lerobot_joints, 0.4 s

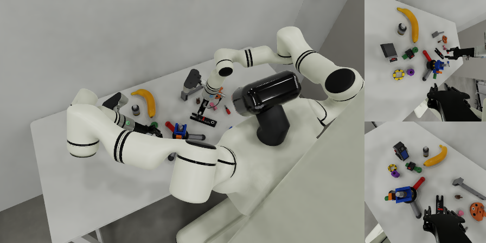R joints 72 94 -146 -75 70 64 26, 376 -51 94, 16 14 -98, 64 -77 -1, 46. L joints -54 -65 163 53 28 72 -146, 310 190 177, -17 -60 -78, -29 -73 62, 27. Camera -176 348 1035, 48 -27 -83, -49 -87 0
{"right_j1.pos": 71.7, "right_j2.pos": 94.4, "right_j3.pos": -145.9, "right_j4.pos": -74.5, "right_j5.pos": 69.8, "right_j6.pos": 64.3, "right_j7.pos": 25.6, "right_grip.pos": 75, "left_j1.pos": -53.9, "left_j2.pos": -65.4, "left_j3.pos": 162.5, "left_j4.pos": 52.5, "left_j5.pos": 28.3, "left_j6.pos": 72.2, "left_j7.pos": -146.5, "left_grip.pos": 44}

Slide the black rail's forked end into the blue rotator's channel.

{"right_j1.pos": 72.7, "right_j2.pos": 98.3, "right_j3.pos": -146.0, "right_j4.pos": -62.4, "right_j5.pos": 73.2, "right_j6.pos": 64.5, "right_j7.pos": 19.1, "right_grip.pos": 77, "left_j1.pos": -59.8, "left_j2.pos": -63.8, "left_j3.pos": 161.0, "left_j4.pos": 52.8, "left_j5.pos": 35.0, "left_j6.pos": 75.7, "left_j7.pos": -154.7, "left_grip.pos": 44}
